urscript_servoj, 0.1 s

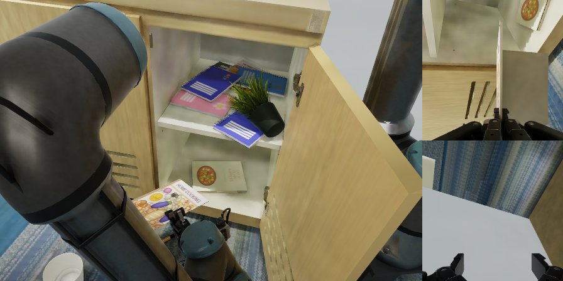R joints 15 -99 91 -91 -64 -71, 364 -852 870, 47 -2 -88, 2 100 -1, 88. L joints -17 -33 97 -89 -47 106, 189 8 318, 85 43 -30, -26 -16 -95, 3. Camera -326 -4 1006, 77 -13 -63, -11 -99 6
servoj([0.2690, -1.7302, 1.5842, -1.5930, -1.1117, -1.2392]) # right
rq_move(0) # right
servoj([-0.2982, -0.5755, 1.6976, -1.5552, -0.8128, 1.8535]) # left
rq_move(246) # left

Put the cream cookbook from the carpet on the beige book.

servoj([-0.2784, -0.6305, 1.7320, -1.6962, -0.5196, 2.0816]) # left
rq_move(254) # left
